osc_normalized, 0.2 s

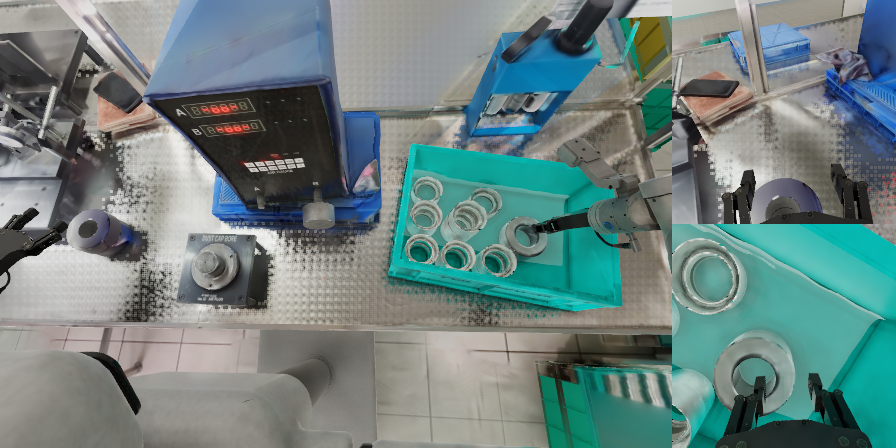R 365 -586 74, 23 8 -97, 31 -95 0, 41. L 359 438 186, 88 -36 -30, -38 -93 -1, 72. Camera 140 -199 735, 33 8 -94, 1 -100 -9

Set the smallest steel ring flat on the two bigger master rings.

[0.001, 0.001, -0.033, 0.000, 0.000, 0.000, -0.16, 0.000, 0.000, 0.000, 0.000, 0.000, 0.000, -1.00]
